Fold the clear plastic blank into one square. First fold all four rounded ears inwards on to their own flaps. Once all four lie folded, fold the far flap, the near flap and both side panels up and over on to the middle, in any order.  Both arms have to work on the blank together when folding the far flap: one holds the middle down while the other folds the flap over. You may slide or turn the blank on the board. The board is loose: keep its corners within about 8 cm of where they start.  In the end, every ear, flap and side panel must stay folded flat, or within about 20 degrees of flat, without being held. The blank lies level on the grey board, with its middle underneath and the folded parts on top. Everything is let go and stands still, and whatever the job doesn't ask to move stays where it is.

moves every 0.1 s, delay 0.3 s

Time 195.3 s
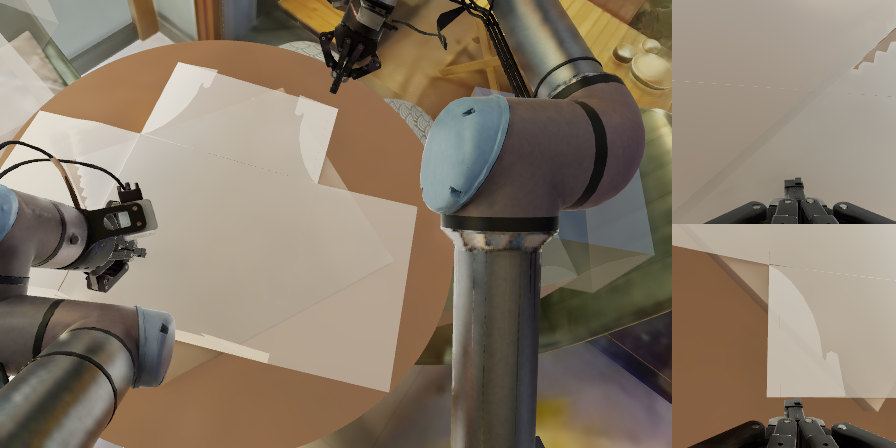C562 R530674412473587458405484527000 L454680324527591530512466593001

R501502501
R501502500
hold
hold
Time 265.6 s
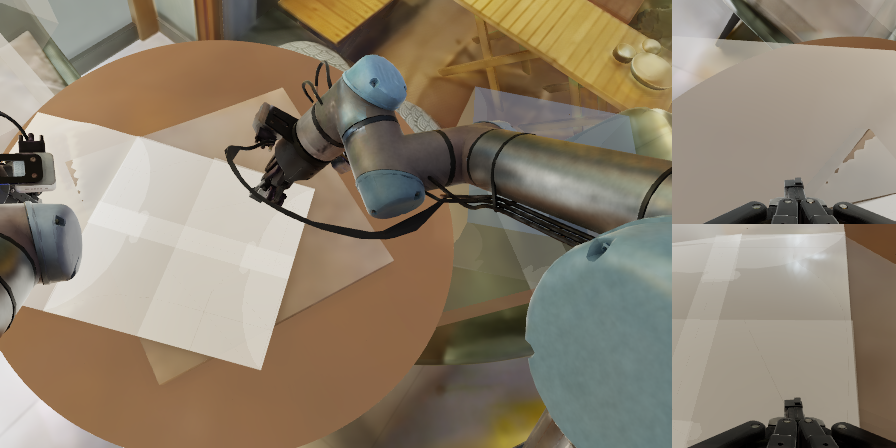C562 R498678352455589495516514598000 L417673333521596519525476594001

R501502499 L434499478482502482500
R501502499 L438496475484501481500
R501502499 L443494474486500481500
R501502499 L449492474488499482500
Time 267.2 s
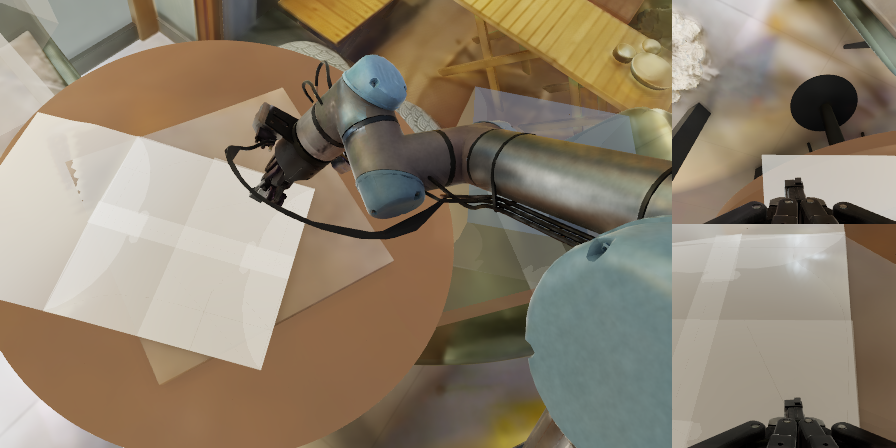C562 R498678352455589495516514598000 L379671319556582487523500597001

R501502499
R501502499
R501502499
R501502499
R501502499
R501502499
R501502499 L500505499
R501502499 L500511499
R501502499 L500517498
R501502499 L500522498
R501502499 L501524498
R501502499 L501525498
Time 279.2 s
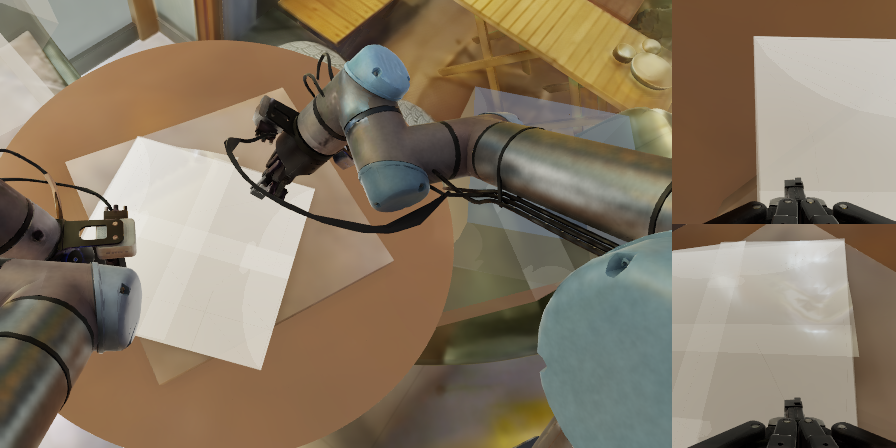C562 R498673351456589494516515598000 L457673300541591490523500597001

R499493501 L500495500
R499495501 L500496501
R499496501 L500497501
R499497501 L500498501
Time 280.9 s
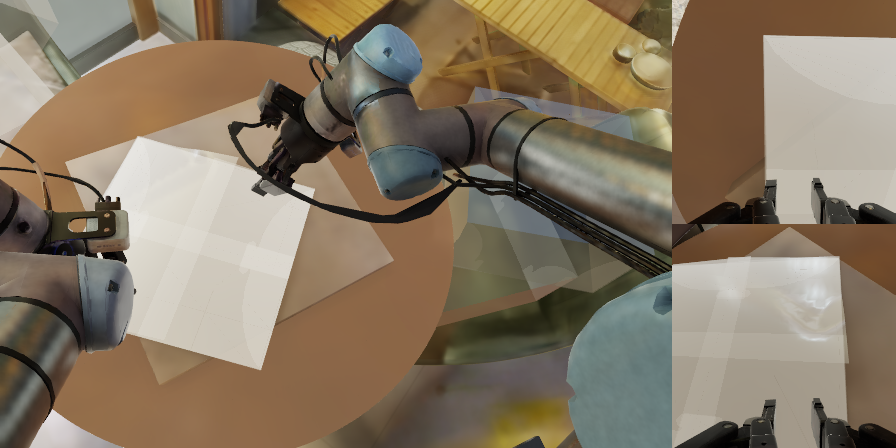C562 R500666352456589495516514598040 L456666298541591491523500597041

R515481498500500500533 L496482485499500500536
R515481498500500500518 L496481485499500500521
R515481498499500500508 L496481485499500500510
R514481499499500500507 L497482485500500500508
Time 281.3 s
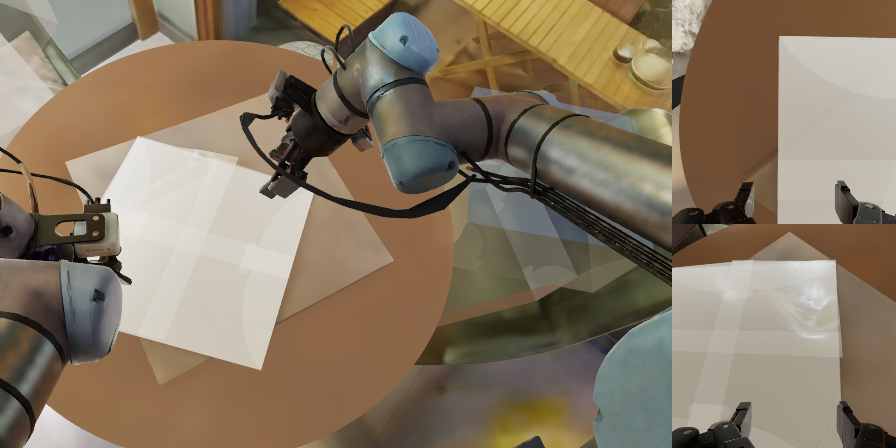C562 R503661352456589495516514598079 L455661295541591491523499597078

R514481499 L497481486
R514480500 L497482485
R514480500 L496482485
R514480500 L496482485
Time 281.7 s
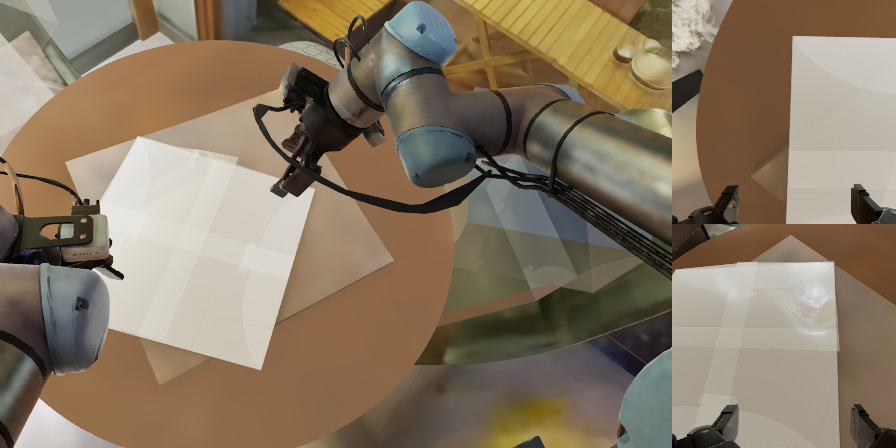C562 R507657351456590494516514598087 L454657292541591491523500597088

R514480500 L496482485
R514480500 L496482485
R511485500 L497486489
R508489500 L498491492
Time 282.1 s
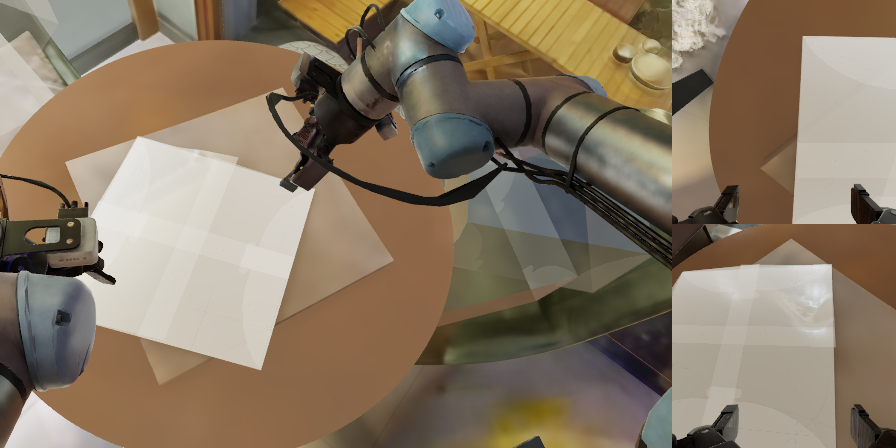C562 R510652351456590494516514598087 L453652289541591491523499597088

R505494500 L499495495
R502496500 L499498497
R501498500
hold
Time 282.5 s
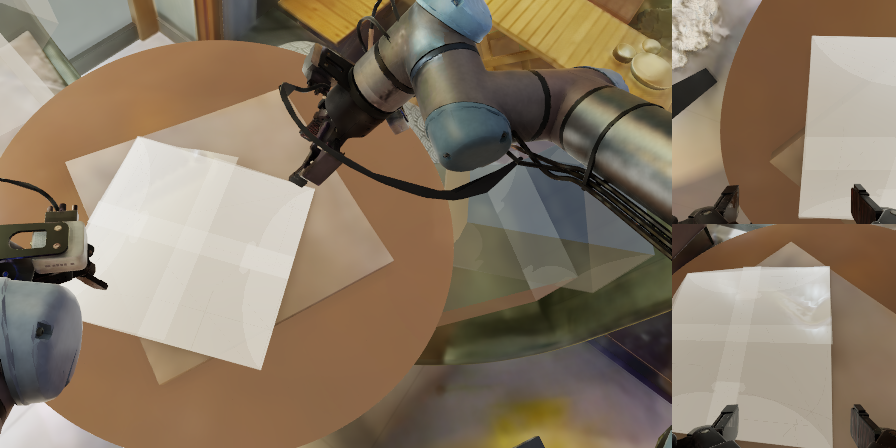C562 R512648351456590494516514598087 L453649286541591491523500597088

hold
hold
hold
hold
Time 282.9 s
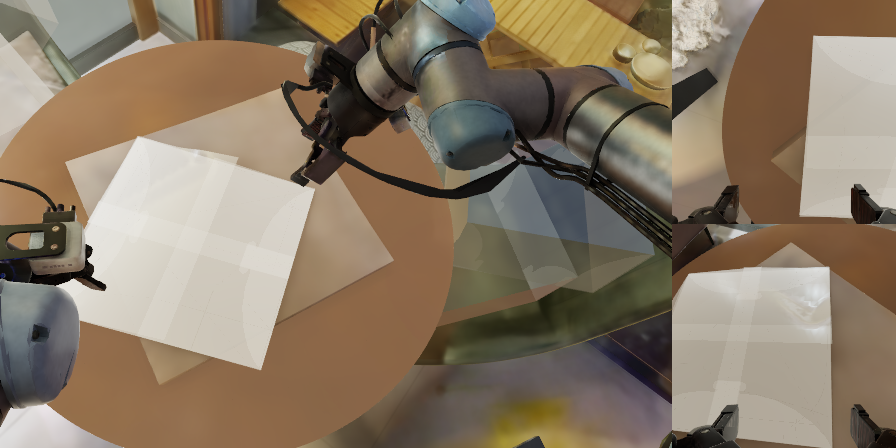C562 R512648351456589494516514598087 L453648286541591491523499597088

hold
hold
hold
hold
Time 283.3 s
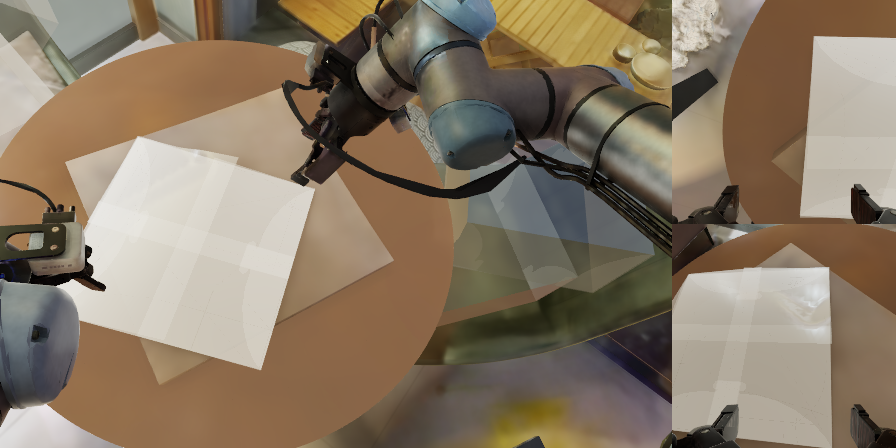C562 R513648351456589494516514598087 L453649286541591491523500597088

hold
hold
hold
hold
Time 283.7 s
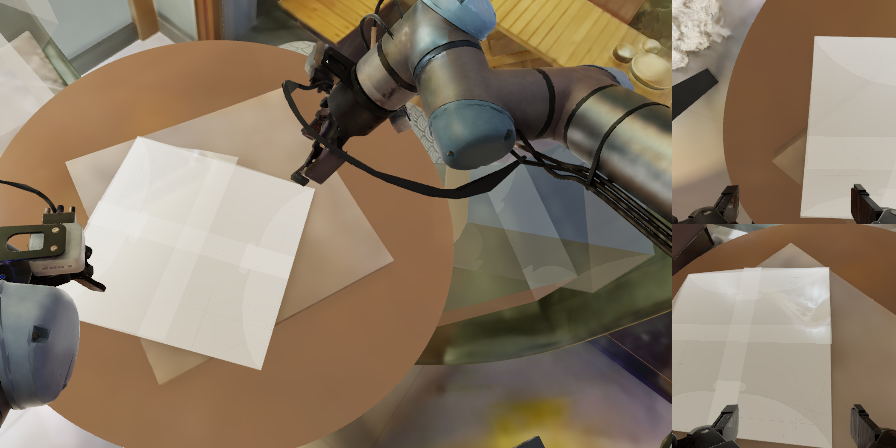C562 R513648351456589494516514598087 L453649286541591491523500597088

hold
hold
hold
hold
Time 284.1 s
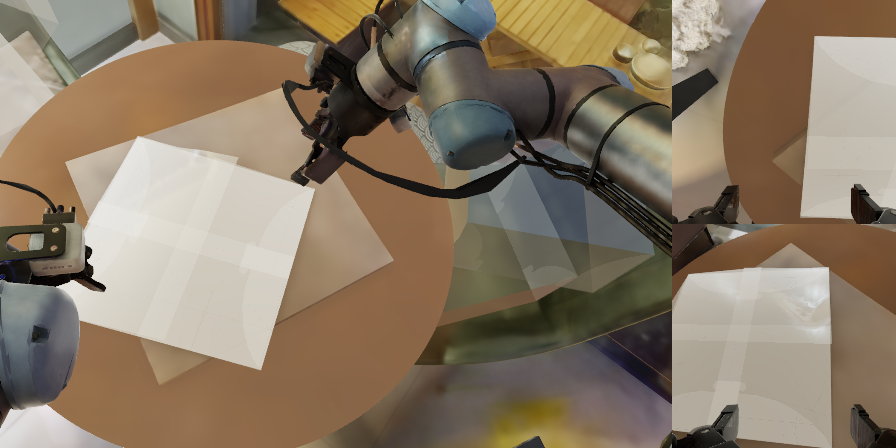C562 R513648351456589494516514598087 L453649286541591491523500597088

done
